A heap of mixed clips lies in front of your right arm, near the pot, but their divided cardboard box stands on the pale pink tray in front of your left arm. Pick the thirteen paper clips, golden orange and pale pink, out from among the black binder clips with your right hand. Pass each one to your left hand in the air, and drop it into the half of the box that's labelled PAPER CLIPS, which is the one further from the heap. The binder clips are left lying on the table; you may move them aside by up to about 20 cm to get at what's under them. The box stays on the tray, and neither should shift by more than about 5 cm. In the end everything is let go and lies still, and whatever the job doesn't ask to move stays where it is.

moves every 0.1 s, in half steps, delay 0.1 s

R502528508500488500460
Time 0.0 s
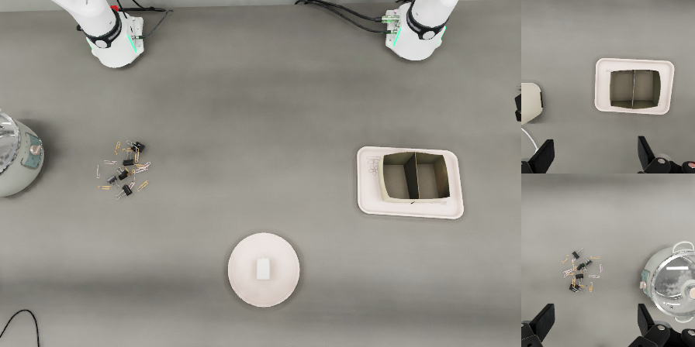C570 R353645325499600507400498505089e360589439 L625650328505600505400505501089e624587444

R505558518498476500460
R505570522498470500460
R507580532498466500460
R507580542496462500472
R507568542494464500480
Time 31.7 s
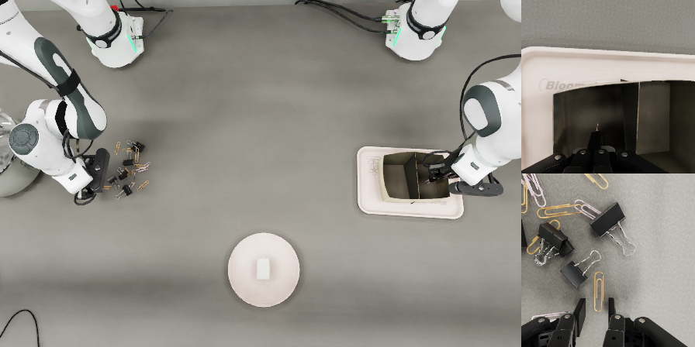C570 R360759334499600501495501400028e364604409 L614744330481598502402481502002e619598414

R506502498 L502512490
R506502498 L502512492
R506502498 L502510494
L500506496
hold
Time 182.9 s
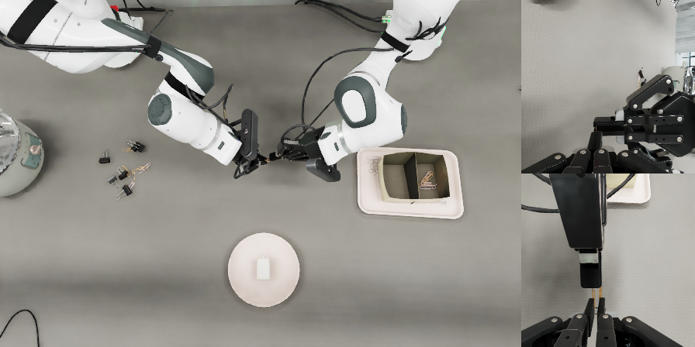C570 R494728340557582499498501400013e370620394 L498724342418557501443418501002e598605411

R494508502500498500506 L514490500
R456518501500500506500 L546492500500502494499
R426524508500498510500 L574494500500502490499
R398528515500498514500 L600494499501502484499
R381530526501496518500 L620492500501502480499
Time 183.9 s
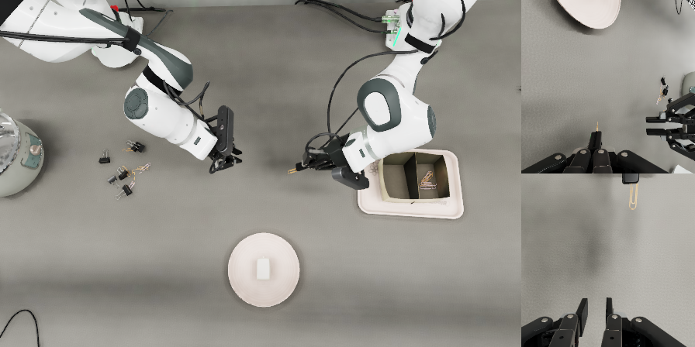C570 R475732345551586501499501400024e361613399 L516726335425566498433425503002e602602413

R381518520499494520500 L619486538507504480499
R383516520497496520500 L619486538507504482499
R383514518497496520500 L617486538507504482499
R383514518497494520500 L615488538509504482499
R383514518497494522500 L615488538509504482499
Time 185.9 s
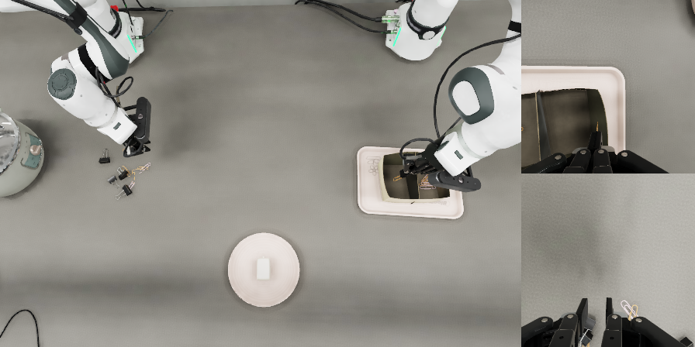C570 R400744361516599502505502400024e350593428 L589728329464593498407464506002e617594423

R396506509495494520500 L600490545507500482499
R418502505495494516500 L578490547508500486499
R428504498495492516500 L566490548508500488499
R438506496494492514500 L558490548508500490499
R442508492494492512500 L556490548508498490499
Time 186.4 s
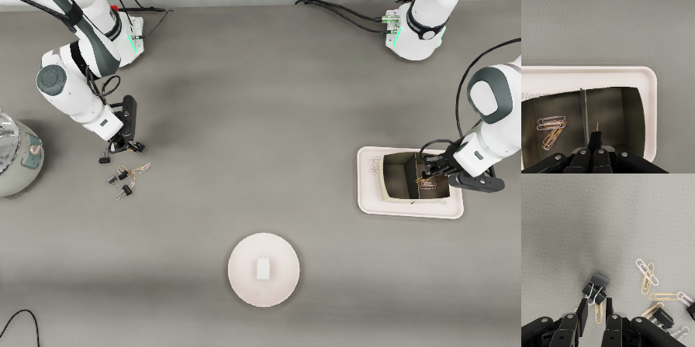C570 R386746365508600503505502400024e353591433 L602728327471596498404471507002e620593424

R450508492494494510500 L554490546508498490499
R458506489494494508500 L548490546508498492499
R468504489494496508500 L542488547508498492499
R472504489496496508500 L538488547508500494499
R474504489496496508500 L536488547508500494499
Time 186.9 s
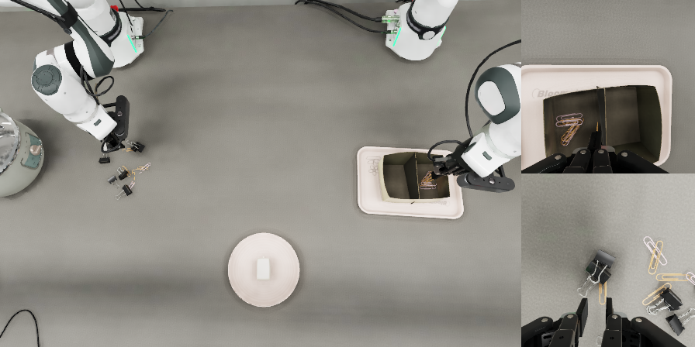C570 R378749366504600502507502400024e352591433 L609728327475597498403476507002e621593424

R474504489496496508500 L536488545508498494499
R476504491496498506500 L536488545508498494499
R482502491496498504500 L530488545508498494499
R488500488 L524488545508498496499
R492500488496498504500 L520488545508500496499
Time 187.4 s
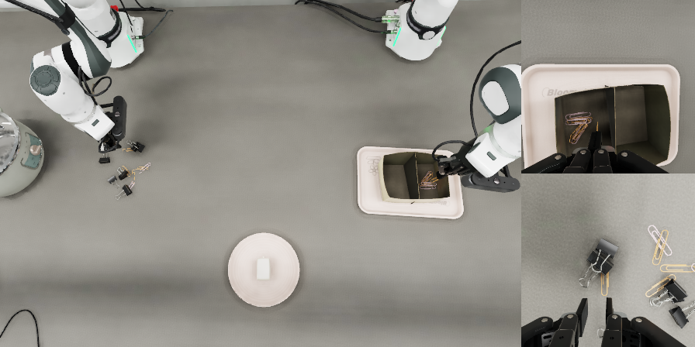C570 R375750367502600502508502400024e352592432 L612728327477597498403477507002e621593424

R492498488496498504500 L518488545508500496499
R492498488 L518488545508500496499
R492498486 L518488545508498496499
R494498488 L515486540
R496498490 L509488530
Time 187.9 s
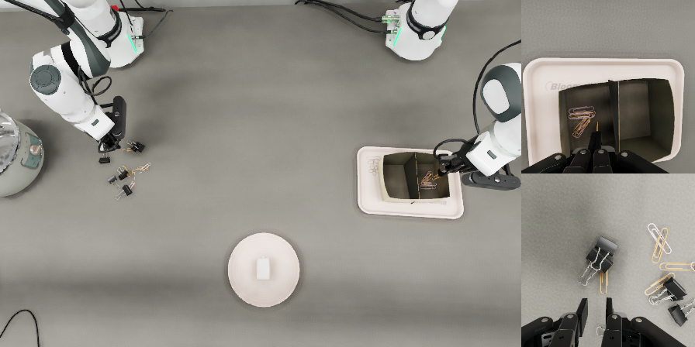C570 R374750367501600501508501400024e352592432 L614728330479598500402479506002e622593425

R498498492 L501490518
R500498492 L496496508
R500498494 L494502500
L496506496
L500506492
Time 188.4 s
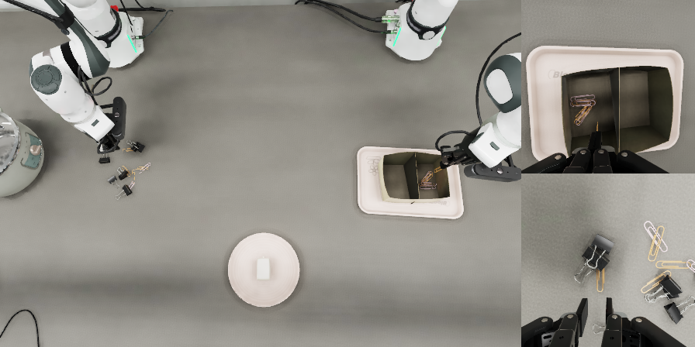C570 R374749365500600500509500400024e352592432 L614726334479598501402479505002e623591429

L502506492
L504506492
L504506492
L502506492
L502506492
L502506492
L500506492
L500504492
L500504492
L500502494
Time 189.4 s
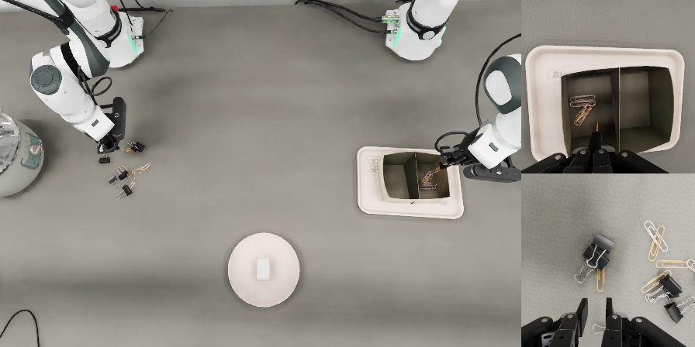C570 R374750365500600500509500400024e352592432 L614727334479598502402479505002e623591428

L500500496
hold
hold
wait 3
R512516502 L500518502
R524534503 L500536502
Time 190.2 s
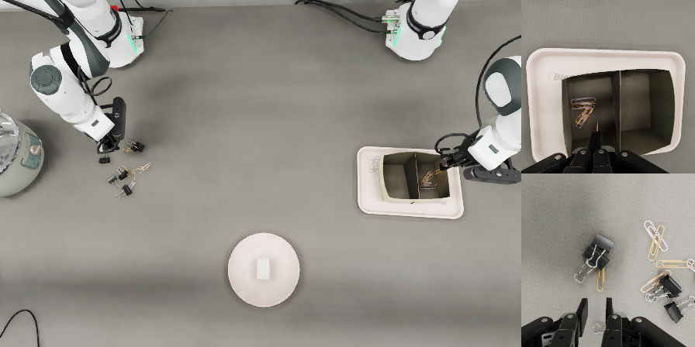C570 R374750365500600500509500400024e352592431 L614727333479598501402479505002e622592427

R526542503 L498552504
R528546503502500494500 L498562506500498502499
R522540499502500492500 L496562506
R516532497500500492500 L496556506
R512522496500500492500 L496540506
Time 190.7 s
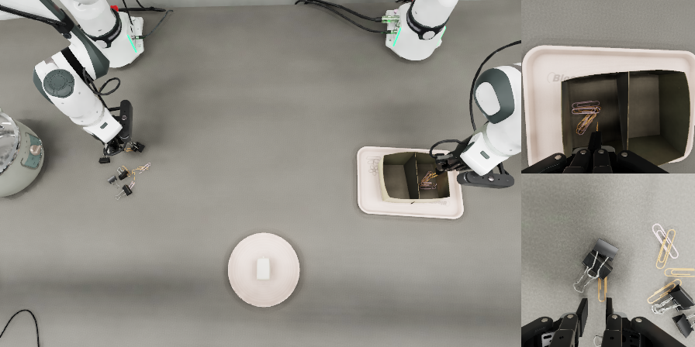C570 R375755366497600501509501400024e349595426 L615735333481598502402481504002e621594422

R512516496498500494500 L496530504
R512512496 L496522504
R512512498 L496520502498500506499
R512510498 L498516502498498506499
R512510498 L498516502
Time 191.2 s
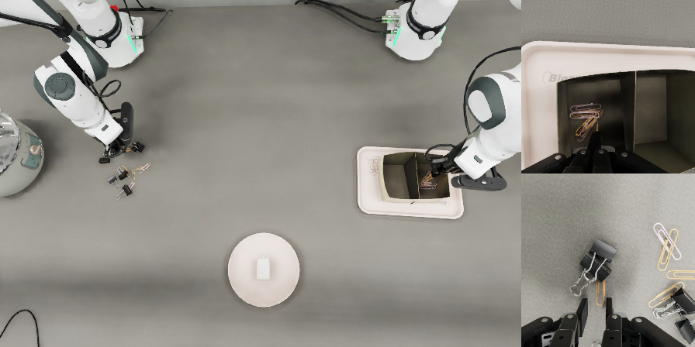C570 R375757366498600501509501400024e348596423 L615741333481598502402481504002e620596418

R512510498 L498518502
R512510498 L498516502
R512512500 L498514502
R512512500 L498512502
R512510500 L496508502
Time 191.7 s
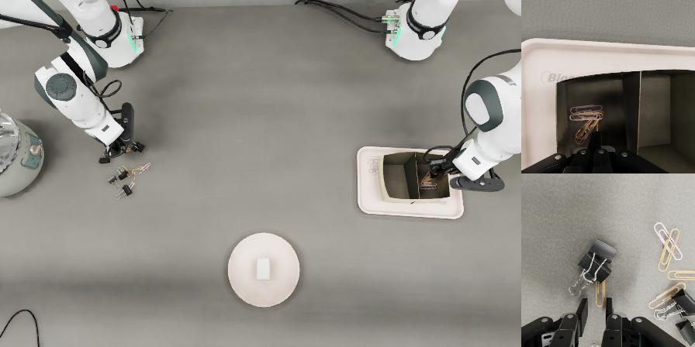C570 R375758366498600500509501400024e348597422 L615743333481598502402481503002e620597417

R514508498 L496506502
R512506498 L496504500
R512506498
R512506500
R510506500
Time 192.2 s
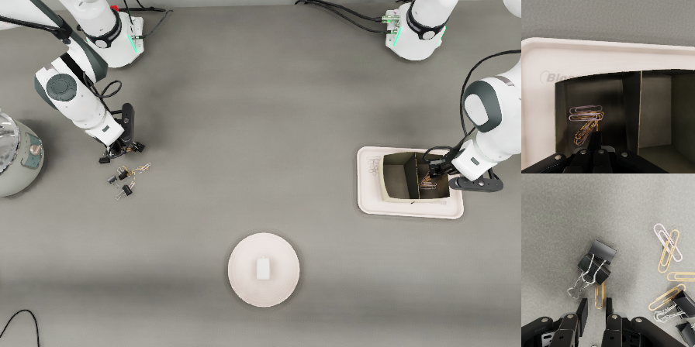C570 R376758366498600500509500400024e347597422 L614744333481598502402481503002e620597416

R508506502
R504504502
R502504502
R502504502
R502504502
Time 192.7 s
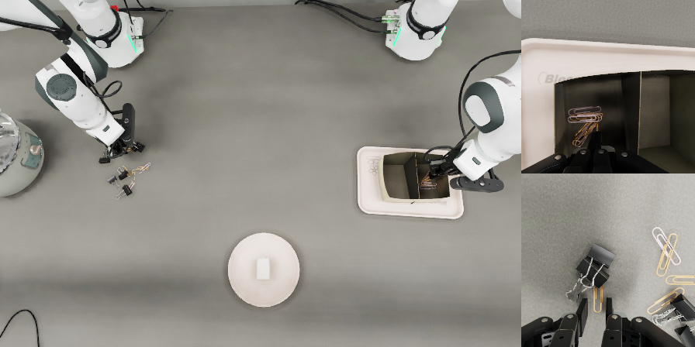C570 R376759366500600500509500400024e347597421 L614744333479598501402479503002e620597416

R502504502
R502504502
R502504502
R502504502
R502504502
R502504502
R502504502502500498486 L500498502500500500525
R502504502502500498486 L500498502500500500525
R502504502502500498487 L500498502500500500524
R502504504 L500498502500500500512
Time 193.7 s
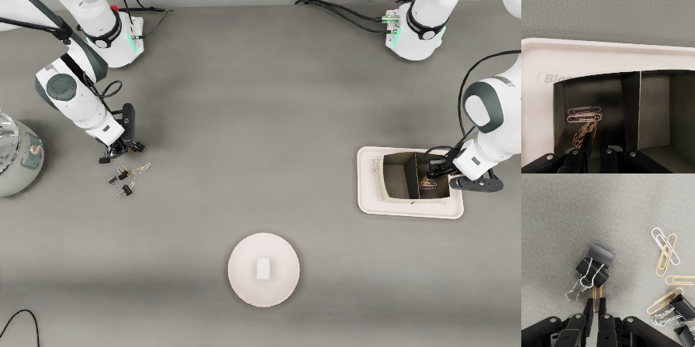C570 R377759365500600499509499400010e347597421 L614745333479598501402479503021e620597416

R502504504
R502504504
R502504504
R502504504
R502504504
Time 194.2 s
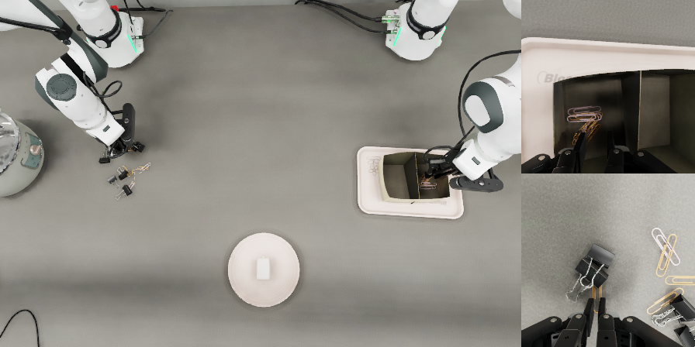C570 R377759365500600499509499400010e347597421 L614745333479598501402479503027e620597416

R502504504
R502504504
R500500504502502500491 L500484500
R500496504502502500491 L500470500
R492494502502502500491 L500442502
R486494502502502500492 L502418504
R478492501502502500492 L502400510
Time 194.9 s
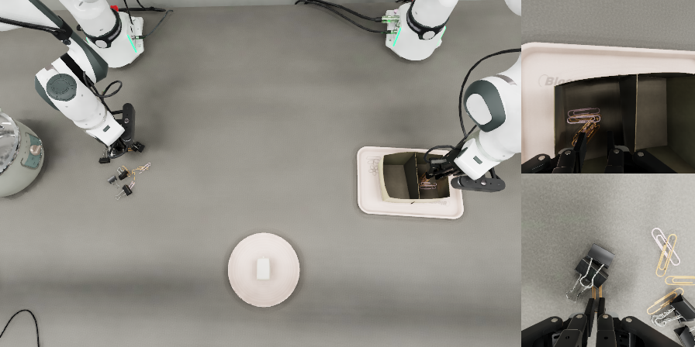C570 R377759365500600499509499400008e347597421 L614742332478598499402478504027e621596418

R474490501502500500492 L504396514
R476490503 L507416516
R478484503 L507448518504498496500
R482480503 L507476518506498496500
R484468505 L507494520508498496500
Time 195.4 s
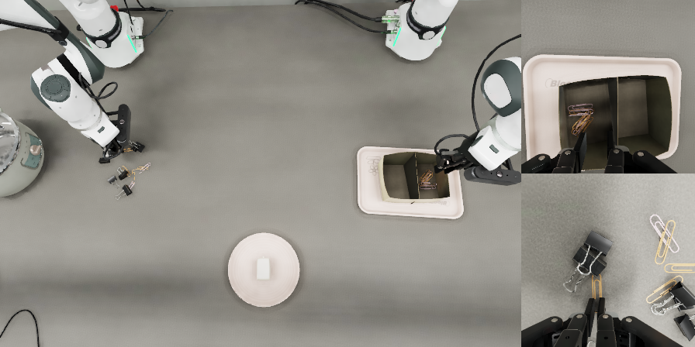C570 R373758365500600499508499400008e345597422 L613727331477597498403477505027e622592427

R484458507 L507500516508498496500
R482458509 L506498514508498496500
R476456513500498506492 L506496512506498496500
R473458517500498508492 L506496508506498496500
R473460521500498510492 L502494504
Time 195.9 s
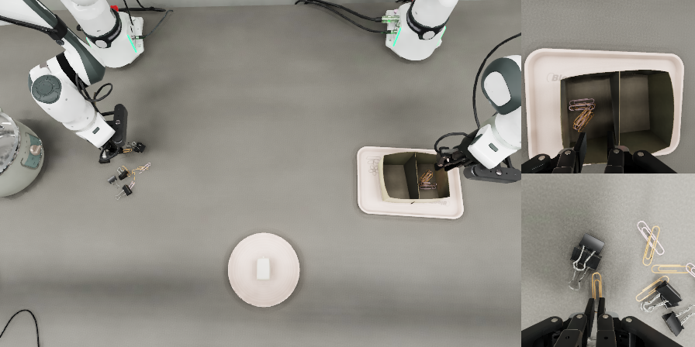C570 R375755363504600500508500400008e345596425 L614728333478598500402478504027e623592428

R471462523500498510492 L498492500
R473464523500496512492 L496492496
R471464523502496512492 L498494496
R471470523502496512492 L500498496
R469476523502498512492
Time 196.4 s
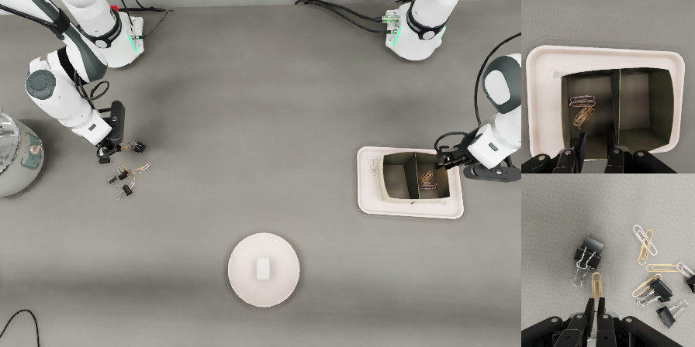C570 R375750362505600500508499400008e348593430 L614727334479598501402479504027e623591429

R469484523500498512492
R471488523500498510492
R473490523502498510492
R475490521500498508492
R474490515500498508492
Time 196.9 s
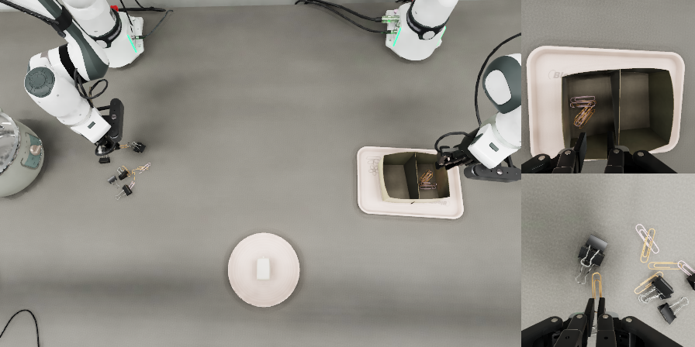C570 R374749364504600500508500400008e351592432 L614727333479598501402479504027e623591429

R476490507498498508492
R482492501498500508492
R490494496
R498496496
R506500496
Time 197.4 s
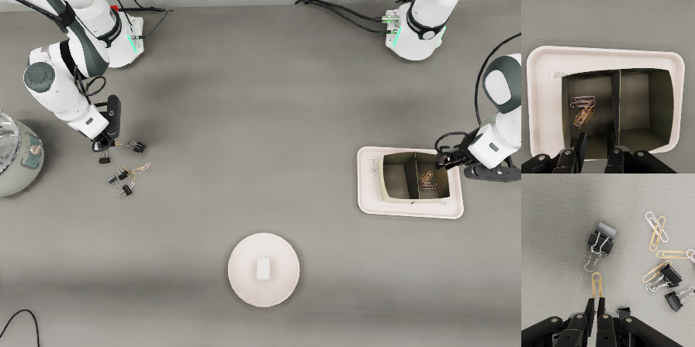C570 R370747366499600500509500400008e355590435 L614727333479598501402479504027e623591429

R508502498
R508502498
R508502498
R508502498
R506502498
R504502498
R502502498
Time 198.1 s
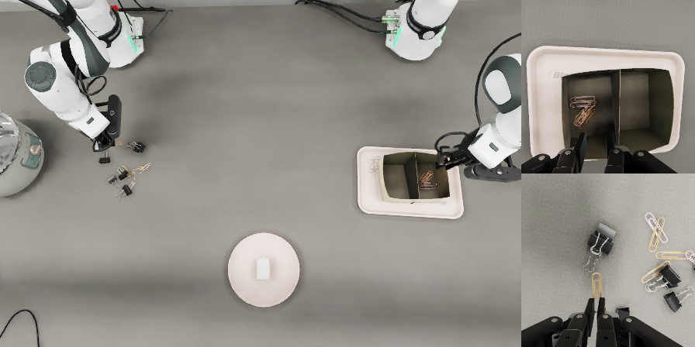C570 R371747366499600500509500400008e356590436 L614727333479598501402479504027e623591429

R502502496
R502502496
R504502496
R504502498
R504502498
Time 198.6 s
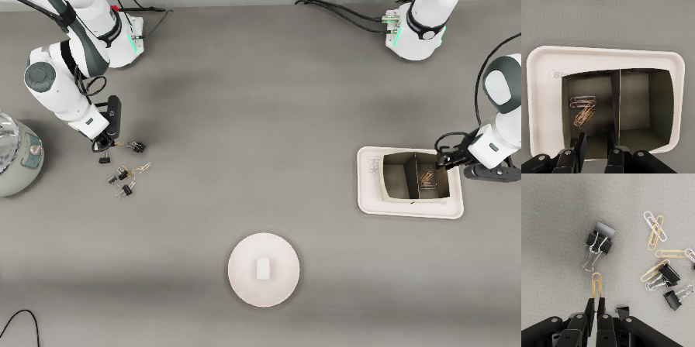C570 R371747366499600500508500400008e356590435 L614727333479598501402479504027e623591429

R504502500
hold
hold
hold
hold
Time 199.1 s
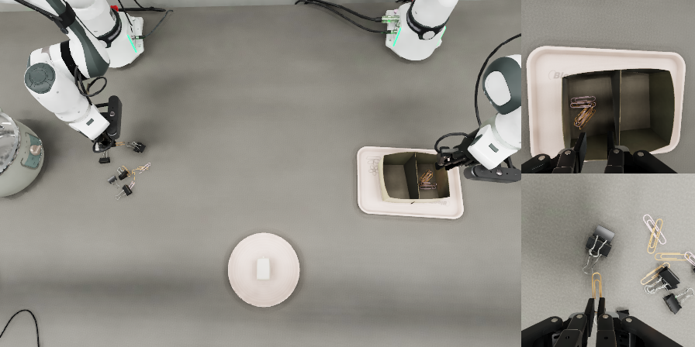C570 R372748365500600500508500400008e355590435 L614727333479598501402479504027e622591428

hold
R526494493500500496492 L474496503498500506500
R556488488500500492492 L446494504498500512500
R583484483502500488492 L420490507501500518500
R574486488502500490492 L426492506501500516500
R578486487502500488492 L422490507499500518500
R584486485502502488492 L418488507499500520500
R596486485502502486492 L408486509499498522500
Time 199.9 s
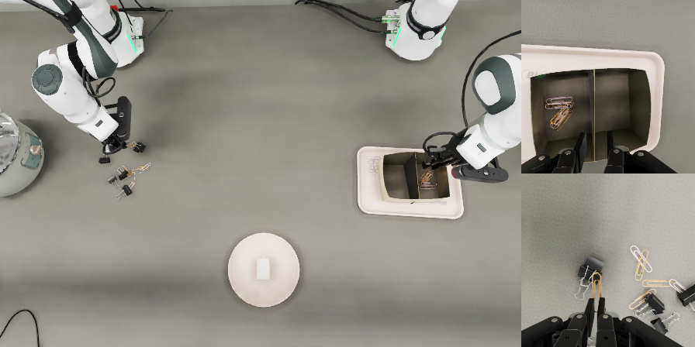C570 R383745363505600500508500400008e355591434 L604726334473596502404473503027e621591428

R578488489502502488492 L428488508499500518500
R580488489502504486492 L426486508499500518500
R584486487504504486492 L420486509499500520500
R596482485503504484492 L410484509499498522500
R578486487504504488492 L428486506497500518500
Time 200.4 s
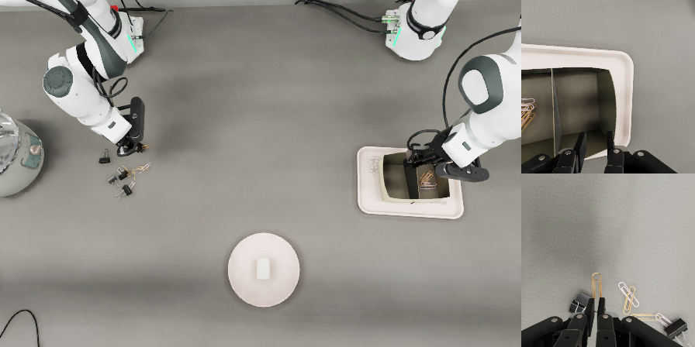C570 R397743360512599501508500400008e354592430 L590725335464593502407464503027e620591428

R582484487502504486492 L426486506497500518500
R586484487502504486492 L422486507497500520500
R596482485501504484492 L412486507499498522500
R576486487502504488492 L430488506499498518500
R578486485502504488492 L428490504499498518500
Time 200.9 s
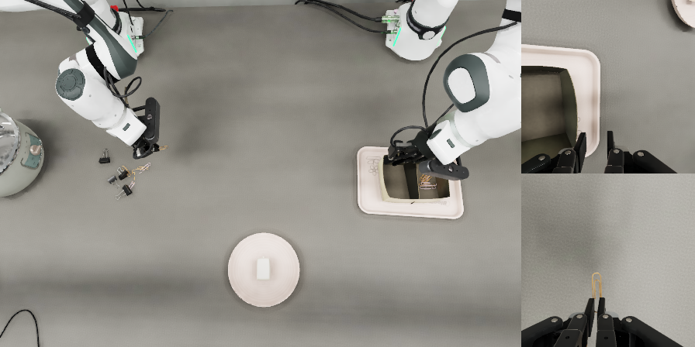C570 R412740357519598501507500400008e353594426 L577723337455589502411455502027e618592429

R579486483502504486492 L424490505499498518500
R591484479501506484492 L414490505499500520500
R573486484502504486492 L432494502499500516500
R579486481502504486492 L428496502499500518500
R583486479502504486492 L424494503499498520500
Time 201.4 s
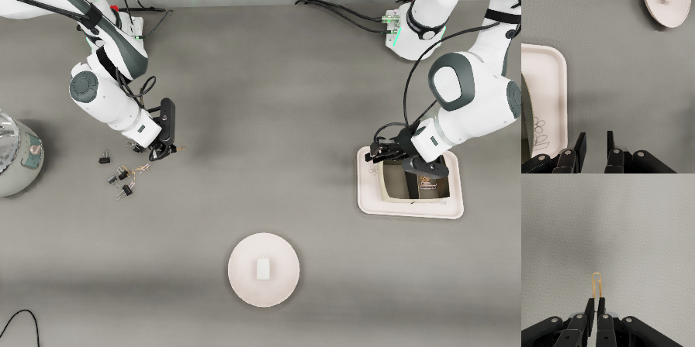C570 R425738355526597502506500400008e353597421 L564721338447585502415447502027e616592428

R595482477501506484492 L414494503499498522500
R575486481500504486492 L432496502499498516500
R579484481500504486492 L430494502499498516500
R583484479499504484492 L426494500499498518500
R595480475499506484492 L416492503499498520500
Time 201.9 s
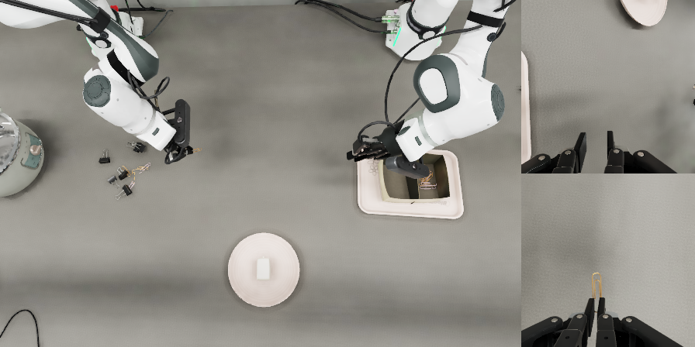C570 R438736353531595502505501400008e354600416 L552720339440580503420440502027e614593427

R577484479500506486492 L434496502499498516500
R581484479500504486492 L430496502499498516500
R585482477499504484492 L426494500499498518500
R595478473499506482492 L416492503499496520500
R577482477500506486492 L434496502499498516500
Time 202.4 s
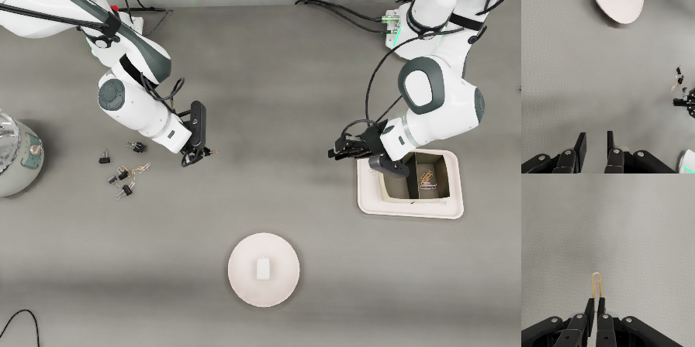C570 R451734350537593502504501400008e356603410 L539718340432574503426432502027e611594425

R581482477500504486492 L432496502499498516500
R585480475499504484492 L428496500497496518500
R597476473497506482492 L418494501497496520500
R579480477498506486492 L436498502498496514500
R581482477500506486492 L434502500498498514500
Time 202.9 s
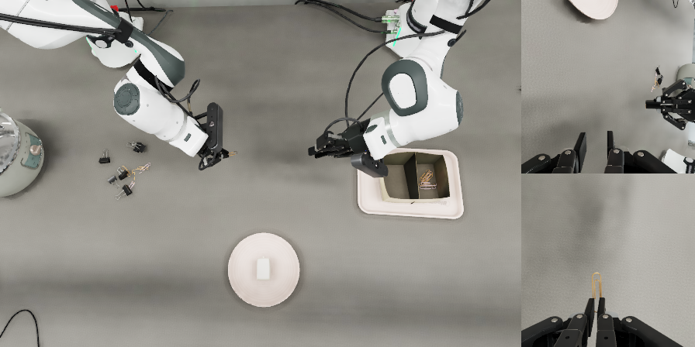C570 R467732347545589502502501400008e361608404 L524716342424565503435424502027e608596422

R587480475499504484492 L430504498498496514500
R593478471497504484492 L424506499499496516500
R579480475497504484492 L436508498498496512500
R573482478498506486492 L446518496498496508500
R563484478500506488492 L456522493498496504500
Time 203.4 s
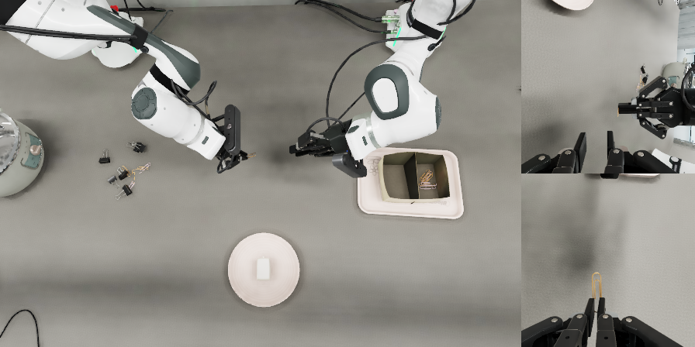C570 R481730344550586502501501400008e366613399 L512716343419559504441419501027e605598418

R557482478500504488492 L462524491496494504500
R551482478498504490492 L466524491496494502500
R545482480498504490492 L472524493496494500500
R539482483498504490492 L476522493496494500500
R536482485498504492492 L480518493496492500500
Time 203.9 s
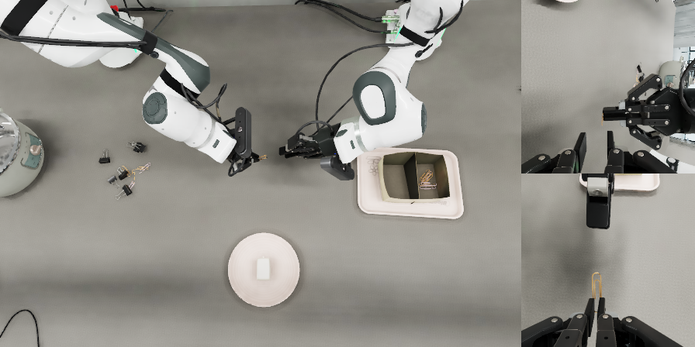C570 R488730342554584502501501400008e369617396 L506719343418557505443418501027e602601415

R534482485498504492492 L482516493496492500500
R532482485498504492492 L484516493496494498500
R532480487498504492492 L484516493496494498500
R526480487498504492492 L488514492496494498500
R522482487498504494492 L492514492496494498500
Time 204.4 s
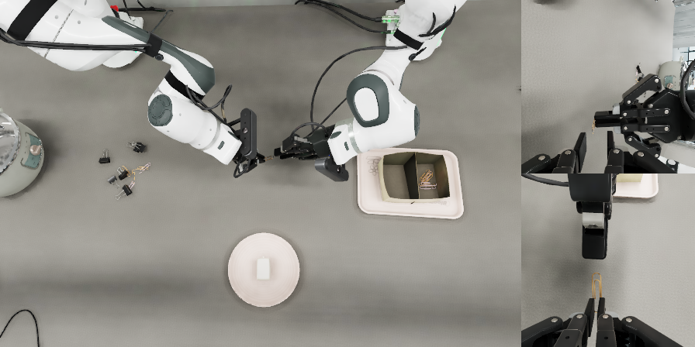C570 R492730342555583502500502400008e371619395 L503720343418557505443418501027e601603413

R516482489498504494492 L496512494496492498500
R514482490498504494492 L498510494496492498500
R512482492498504494492 L498508496496494498500
R512482492496504494492 L500508496496494498500
R510484494 L500508498496494498500
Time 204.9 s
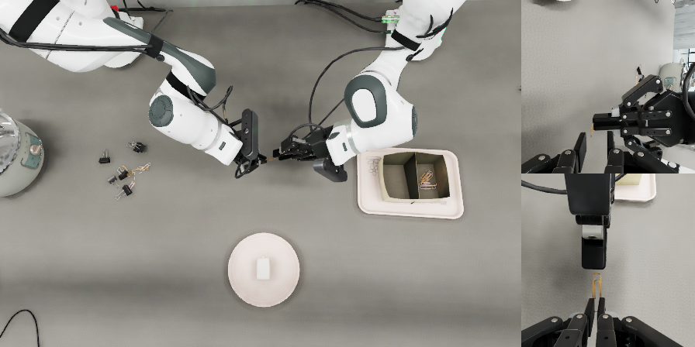C570 R493729341556583501500501400008e371620395 L502721342418557503443418501027e600603413

R508488498 L500506500
R504492502 L502504502
R502494502 L504502504
R500494502 L506500502
R498496502 L506500502
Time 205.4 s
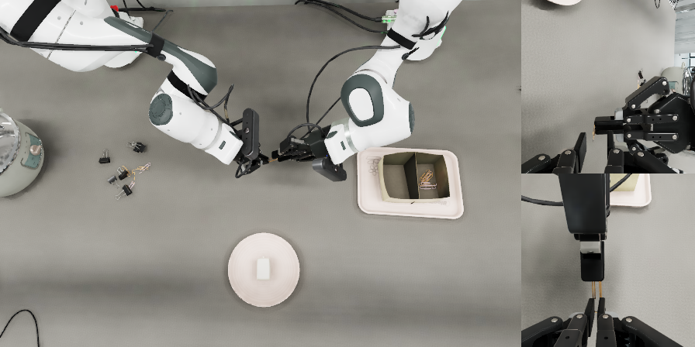C570 R495728340558581499498500400008e371620395 L501722342418557500443418501027e600604413

R498496502 L504498502
R496498500 L504498502
R496498500 L504498502
R496498500 L504496502
R496498500 L504496500
R496498500 L502496500
R496498500 L502496500
R496498500 L502496500
R496500500 L502496500
R496500502 L502496500
R496502502 L502496500
R496502502 L502496500
R496502502 L502496502
R496502502 L500496502
R496502504 L500496502
R498502504
